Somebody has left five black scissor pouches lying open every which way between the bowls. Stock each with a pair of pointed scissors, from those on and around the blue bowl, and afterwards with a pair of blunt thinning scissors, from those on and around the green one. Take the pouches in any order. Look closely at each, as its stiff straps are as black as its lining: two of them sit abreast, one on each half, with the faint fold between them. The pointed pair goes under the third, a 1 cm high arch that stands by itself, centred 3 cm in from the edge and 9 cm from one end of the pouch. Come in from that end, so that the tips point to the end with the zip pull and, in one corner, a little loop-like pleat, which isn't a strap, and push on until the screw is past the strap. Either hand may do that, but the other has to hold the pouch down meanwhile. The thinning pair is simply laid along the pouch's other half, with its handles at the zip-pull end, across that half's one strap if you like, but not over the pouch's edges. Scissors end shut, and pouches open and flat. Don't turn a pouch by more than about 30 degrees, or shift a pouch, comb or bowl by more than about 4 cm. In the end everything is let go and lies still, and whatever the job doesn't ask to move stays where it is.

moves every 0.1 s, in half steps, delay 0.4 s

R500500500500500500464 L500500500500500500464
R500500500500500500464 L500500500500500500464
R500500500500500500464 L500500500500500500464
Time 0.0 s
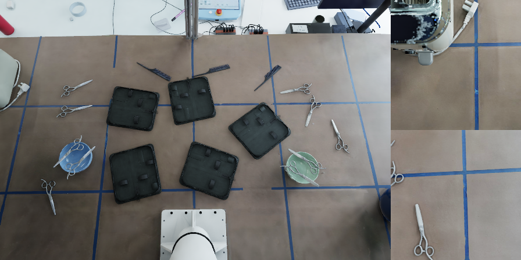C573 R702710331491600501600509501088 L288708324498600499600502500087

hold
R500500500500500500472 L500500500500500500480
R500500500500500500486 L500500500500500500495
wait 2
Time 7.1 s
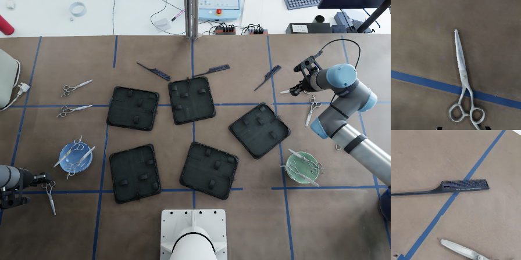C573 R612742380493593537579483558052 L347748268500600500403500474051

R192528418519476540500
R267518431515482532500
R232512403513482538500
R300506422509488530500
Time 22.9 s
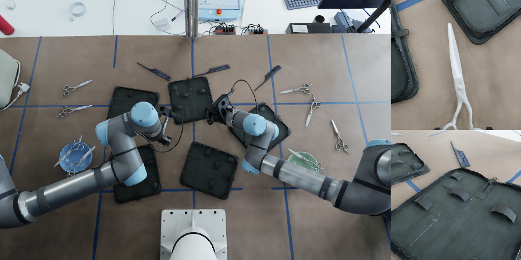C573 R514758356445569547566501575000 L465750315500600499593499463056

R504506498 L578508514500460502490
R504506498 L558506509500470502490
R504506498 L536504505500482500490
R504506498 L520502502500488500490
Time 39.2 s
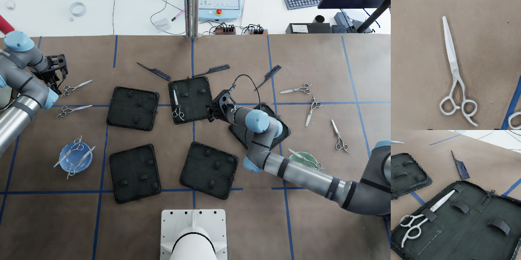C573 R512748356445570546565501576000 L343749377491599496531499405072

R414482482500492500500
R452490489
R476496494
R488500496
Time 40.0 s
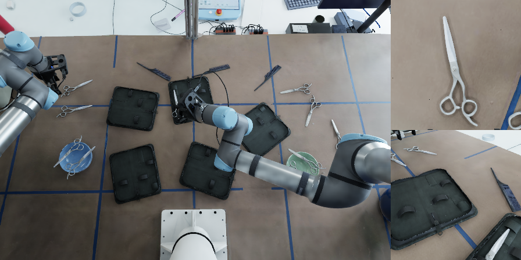C573 R481742351441570540557501582000 L343749377491599496531500405072

hold
hold
hold
R492502500
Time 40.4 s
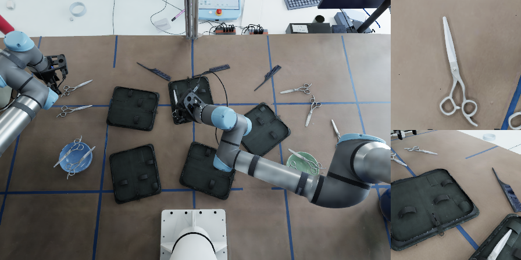C573 R481742351441570540557501582000 L343749377491599496531500405072

R466514501500496500500
R428528497500492500500
R388538492502488500500
R354544485502484500500
R336542479502484500500
R335536473502484500500
R351526471500484500500
R383516474500488500500
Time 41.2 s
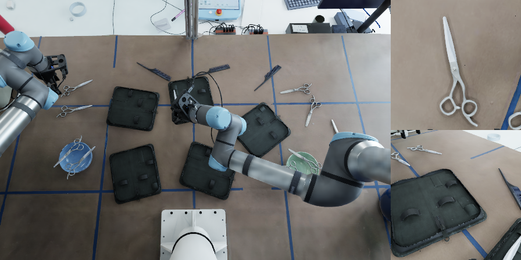C573 R472746351439570538554501584000 L343749377491599496531500405072

R422508480500492500500
R452504487
R474502493
R488500496
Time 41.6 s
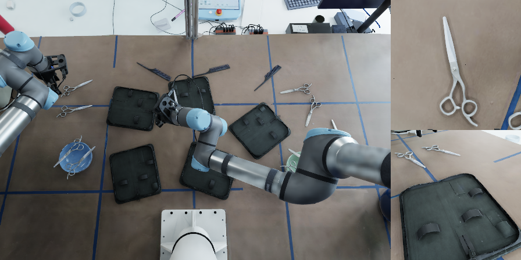C573 R453750348437570535548500588000 L343749377491599496531500405072

R494500498
R496498498
hold
hold
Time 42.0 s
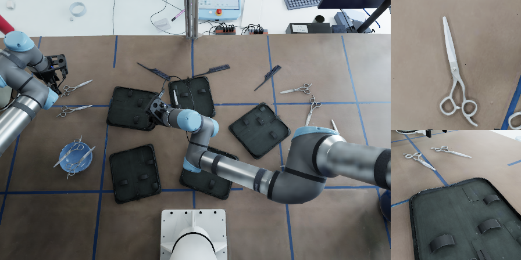C573 R448751346436570533547500588000 L343749377491599496531500405072

hold
hold
hold
L504524506500498500500
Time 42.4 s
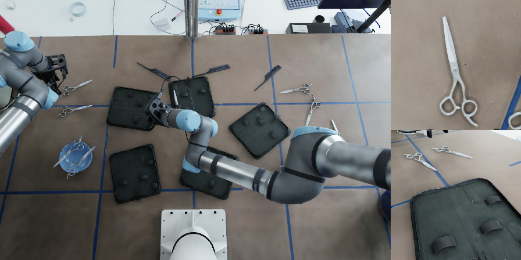C573 R447751346436569533546500589000 L343749377491599496531500405072

L514568512500496500500
L520590516502494500500
L518578514
L514556510
L508532506
L506516504
L504506502
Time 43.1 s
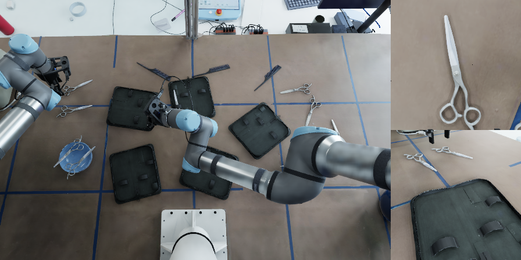C573 R447750346436569533546500589000 L343755378490599496532500405072

L504502502
hold
hold
hold
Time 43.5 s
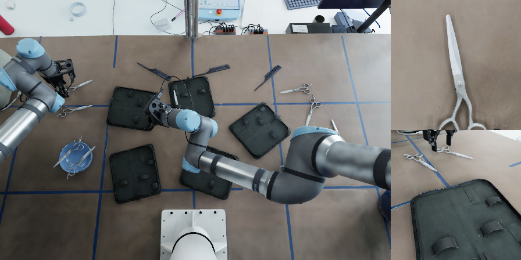C573 R447750346436569533546500589000 L345760378491600497533500406072

hold
hold
R500508504 L498500500500500500476
R502516506 L498500500498500500476
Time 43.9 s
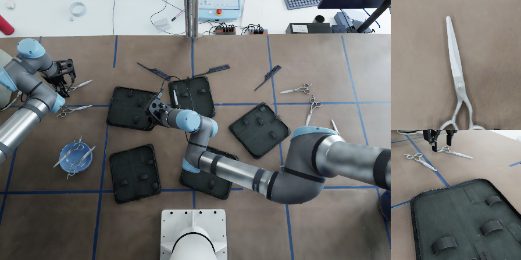C573 R447750346436570533546500589000 L345761379491600497533500406072

R502522508 L500500500498500500476
R498522508
R496524508 L498500500500500500492
R496526506 L498500500500500500492
R496524504 L498494500500500500492
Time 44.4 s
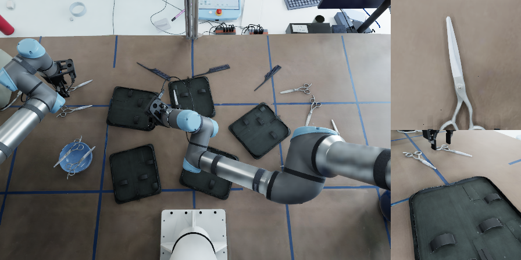C573 R448752346437570533547500589000 L345761379491599497533500406056

R496520502 L498490500
R496514500 L498482500
R494510498 L498478500
R494506498 L498476500
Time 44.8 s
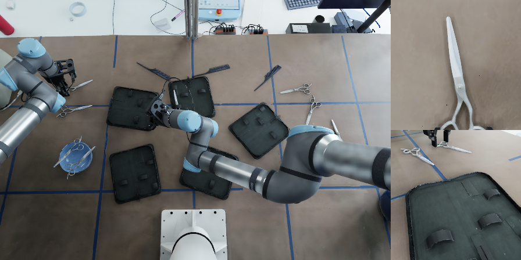C573 R448756347437570533547500589000 L345761379491599496533500406056

R494502498 L498478500
R494500498 L500478500
R496500498 L500480500
R496500498 L500482500
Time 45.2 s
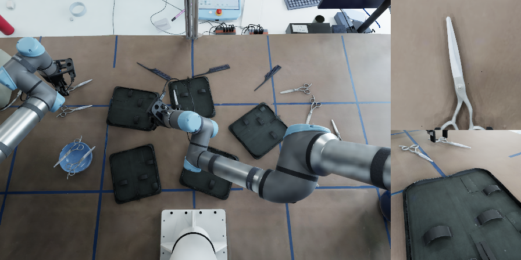C573 R448758347437570533547500589000 L345759379491599496533500406056

R496500498 L500482500
R496502498 L498484500
R496502498 L498486500
R496502498 L498488500
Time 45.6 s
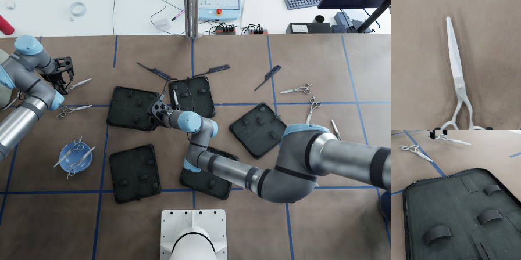C573 R448758348436569533547500589000 L345756379491599496533500406056

R498502498 L500490500
R498502498 L500490500
R498502498 L500490500
R498502498 L500490500
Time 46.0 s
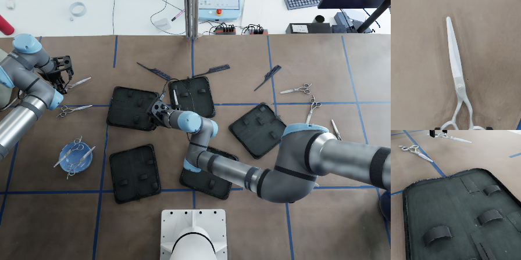C573 R448758348436569534546500589000 L345755379491599496533499406056

R498504498 L498490500
R498504498498500500500 L498490500
R498504498 L498490500
R498504496 L500490500
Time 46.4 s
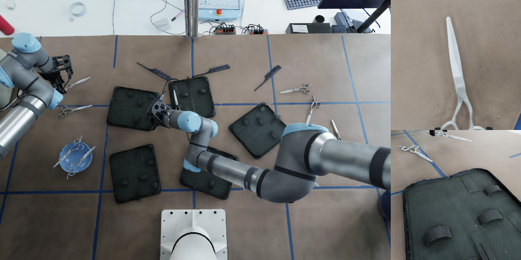C573 R447758348436569534546500589000 L345754379491599496533499406056

R500504496 L500490500
R500504496498502500500 L500490500
R500506496 L500492500
R500506496 L500494500
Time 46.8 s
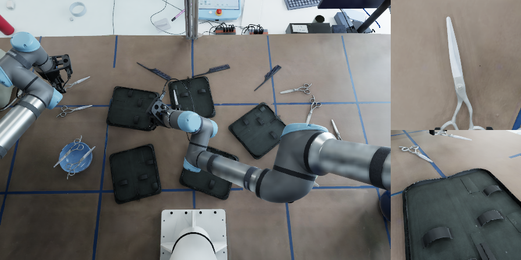C573 R447758348436569533547500589000 L345753379491599496533499406056

R500506496 L498496500
R500506496 L498496500
R500506496
R500504496
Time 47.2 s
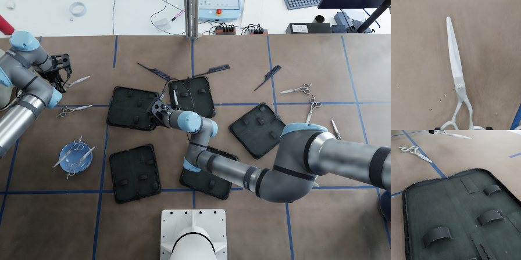C573 R447758348436569533547501588000 L345752379491599496533499406056

R500504496
R500504496
R500506496
R500506496
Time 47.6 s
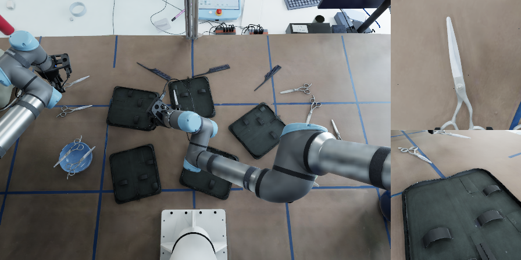C573 R447758348436569534547501588000 L345751379491599496533500406056

R500506496
R500506496
R500506496
R500504496
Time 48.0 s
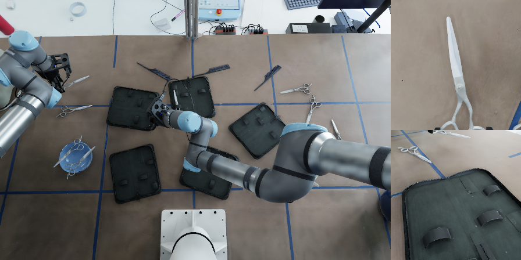C573 R447758348436569534547501588000 L345751379491599496533500406056

R500504496 L518502504500508500490
R500504496 L560504511500528500490
R500506496 L622508520500558502490
R500506496 L685512524500586502490
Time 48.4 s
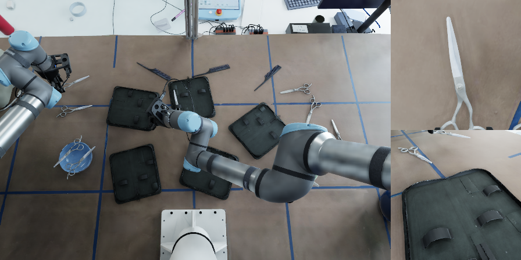C573 R447758348436569534547501588000 L345751379491599496533500406056

R500506496 L725512523500604502490
R500506496 L732510517500606502490
R500506496 L698508510500588502490
R500504496 L642504503500562502490
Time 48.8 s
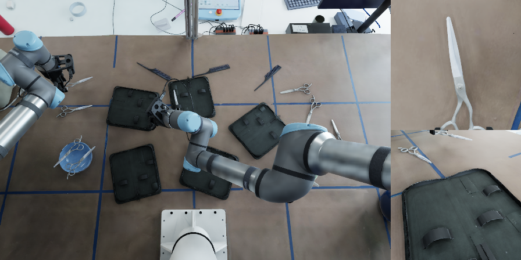C573 R447758348436569534547501588000 L353752380490599498519500402056

R500504496 L588502500500538502490
R502504496 L550502499500520500490
R502504496 L526500499500510500490
R502506496 L514500500
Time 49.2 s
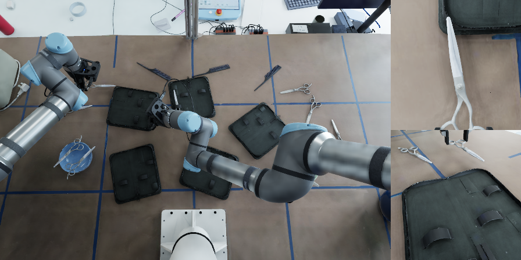C573 R447758348436569534547501588000 L376753383489599502483500401056

R502506496 L510500500
R500506496 L508500500
R500506496 L504500500
R500506496
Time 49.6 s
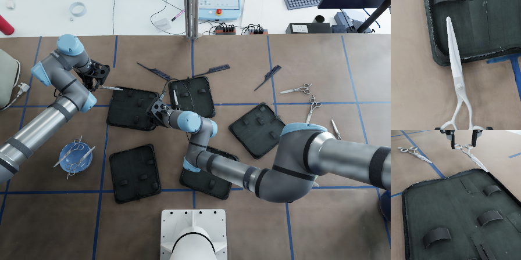C573 R447758348436569534547501588000 L383753383489599503471500404056

R500506496
R500506496
R500504496
R500504496
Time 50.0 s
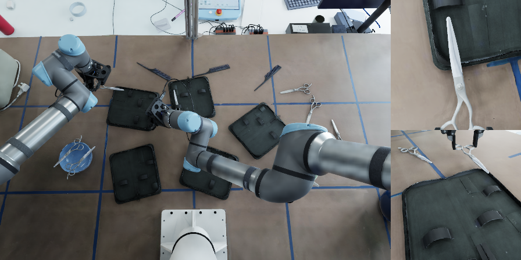C573 R447758348436569534547501588000 L384753383489599503470500405056

R500504496
R500504496 L502504498500500506490
R502504496 L506508496500500510490
R502504496 L508510496502500514490
R502506496 L510514496502500516490
R502506496 L510512498502500514490
R500506496 L510512498502500512490
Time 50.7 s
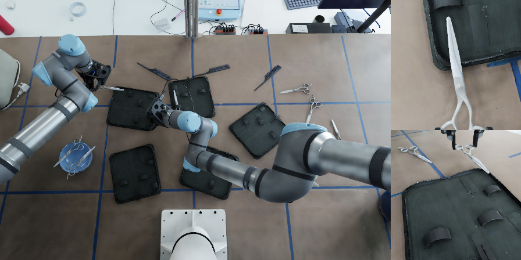C573 R447758348436569534547501588000 L384753383488599503471500404056

R500506496 L512510498500500510490
R500506498 L514508498500500506490
R500506498 L516508498
R500504498 L518508498
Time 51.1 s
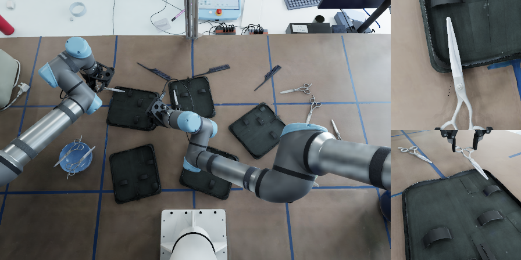C573 R447758348436569534547501588000 L385755382482598504471498404056

R502504496 L522508498
R502504496 L524506498
R502504496 L528506495500500498490
R502504496 L532506495
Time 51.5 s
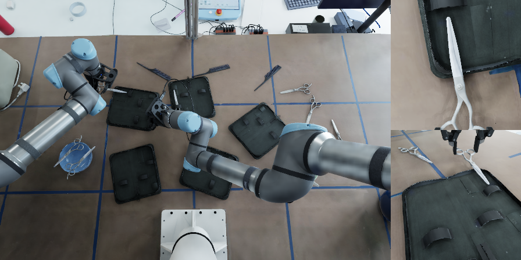C573 R447758348436569534547501588000 L387755382479598504471498404056

R502506498 L536506495
R502506498 L540506495500502496490
R500506498 L542506495
R500506498 L542506493
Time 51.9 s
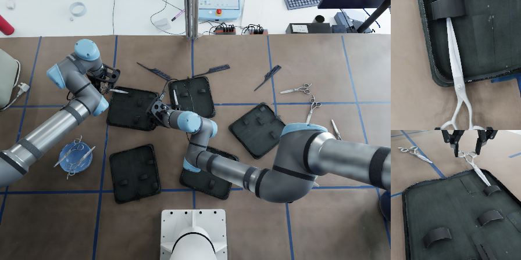C573 R447758348436569534547501588000 L389756382479598504471498404056

R500506498 L542506493500500496490
R500504498 L542506493
R502504498 L544506493
R502504498 L544506495
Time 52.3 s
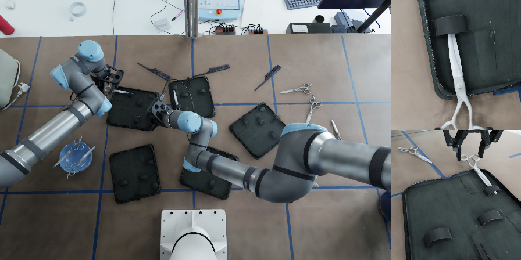C573 R447758348436569534547501588000 L394757381481598504471498404056

R502504498 L544506495500500496490
R502504498 L542508495
R502504498 L530506495
R502506498 L530506495
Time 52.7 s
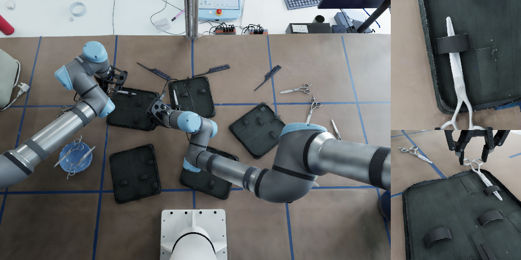C573 R447758348436569534547501588000 L399757380482598504471499404056

R502506498 L528504495
R502506498 L524504496
R502506498 L524504498
R502506498 L522504498
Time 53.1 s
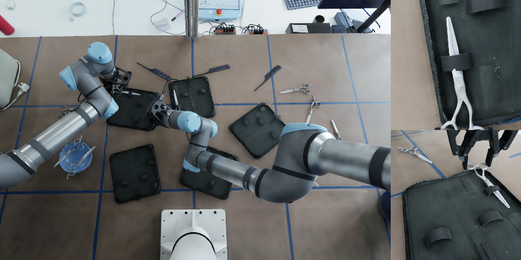C573 R447758348436569534547501588000 L403758380483598504471499404056

R502504498 L520502498
R502504498 L522502498
R502504498 L522502498
R502504498 L522500498
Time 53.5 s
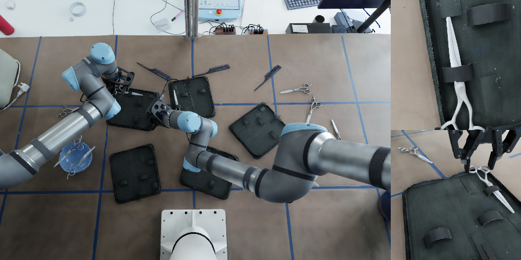C573 R447758348436569534547501588000 L406758379483599504471499404056

R502504498 L520502498500502500460
R502506498 L514502498500502500460
R502506498 L514502498500500500460
R502506498 L512502498500500500460
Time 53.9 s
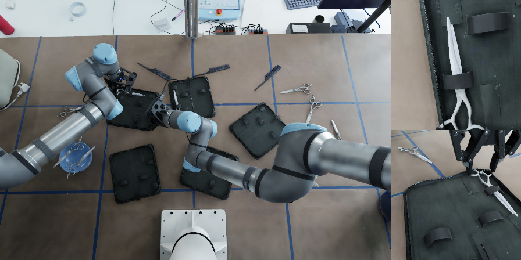C573 R447758348436569534547501588000 L409758379483599504471499404048

R502506498 L510504494498500500470
R502506498 L508506494498500500485
R502506498 L508504494498500500494
R502506498 L510504494498500500495
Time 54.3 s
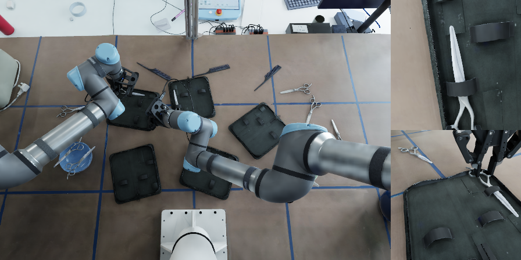C573 R447758348436569534547501588000 L410758380484599505471500404022

R502504498 L508504496
R502504498 L510502498
R502504498 L510502498
R502504498 L510502498
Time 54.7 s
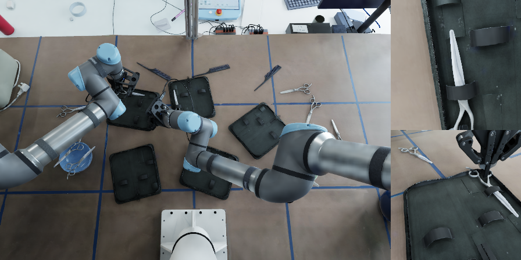C573 R447758348436569534547501588000 L411758379484599504471499404000

R502506498 L510502498
R502506498 L510502498
R502506498 L510502498
R502506498 L508502498
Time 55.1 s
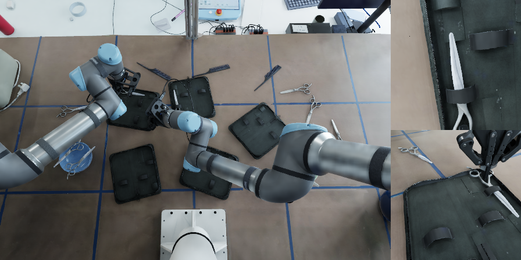C573 R447758348436569534547501588000 L412758379484599504471499404000

R502506498 L506502498
R502506498 L504502498
R502506498
R502504498
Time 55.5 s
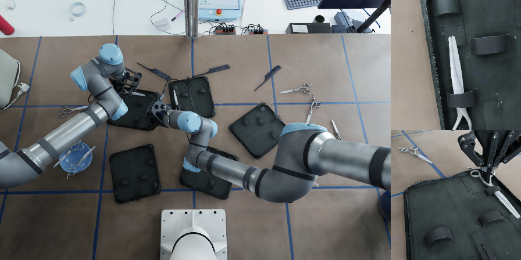C573 R447758348436569534547501588000 L413758379484599504471499404000

R502504498
R502504498
R502504498
R502506498
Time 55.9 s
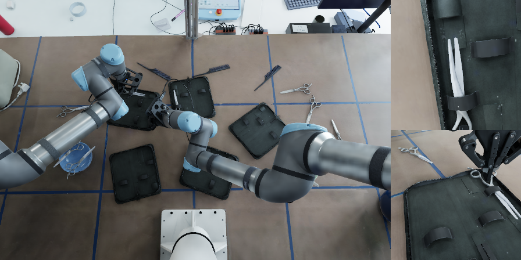C573 R447758348436569534547501588000 L414758379484599504471499404000

R502506498
R502506498
R502506498
R502506498
R502506498
R502506498
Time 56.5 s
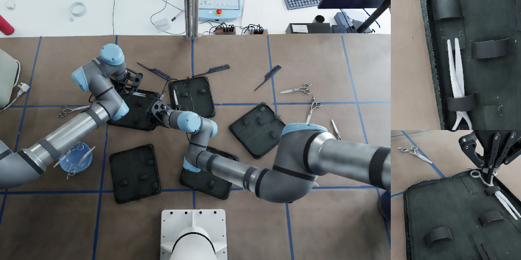C573 R447758348436569534547501588000 L414758378484599504471499404000

R502506498 L498496500
R502506498 L498492500
R502506498 L498484500
R502504498 L498478500
R502504498 L494480502500502494540
R502504498 L488484504500502492540
R502506498 L484490506498502488540
R502506498 L484494508498504488540
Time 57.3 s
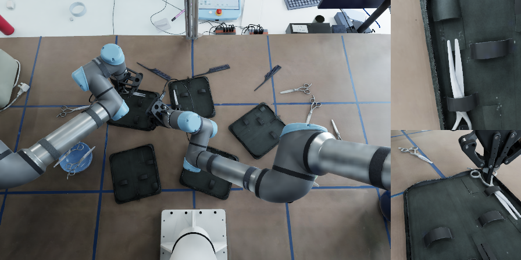C573 R447758348436569534547501588000 L415758378484599503471498404000

R502506498 L484496508498504488540
R502506498 L482498508498504490540
R502506498 L482498508498502490535
R502506498 L484498508498502492535
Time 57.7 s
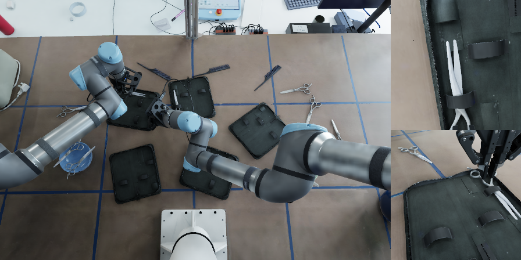C573 R447758348436569534547501588000 L415756378487599503470499405031

R502504498 L484498506498502492521
R502504498 L484498506498502492506
R502504498 L484498506498502492500
R502504498 L484498506498502492500
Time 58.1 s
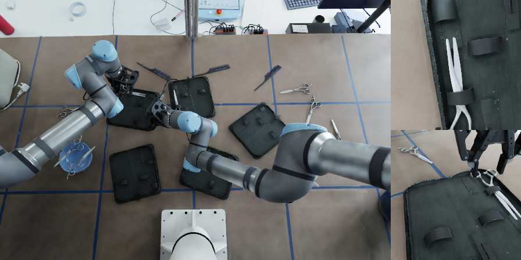C573 R447758348436569534547501588000 L414756379491600502468499405062

R502506498 L484498506498502492500
R502506498 L484498508500502492500
R502506498 L484498508500502492500
R502506498 L484498508500502492500
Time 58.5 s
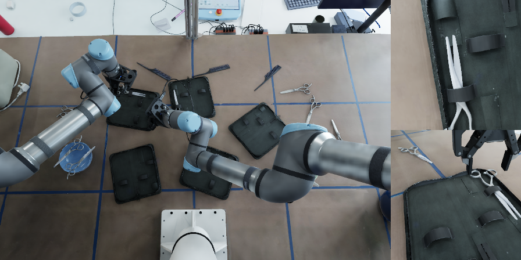C573 R447758348436569534547501588000 L413756379494600501467499405075

R502506498 L486498506500502494500
R502506498 L488498504
R502504498 L488498504
R502504498 L490498504
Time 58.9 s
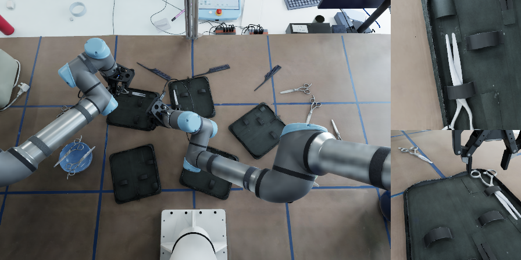C573 R447758348436569534547501588000 L412756380498600500466500406075

R502504498 L490498504
R502506498 L492498504
R502506498 L494498502
R502506498 L496500502
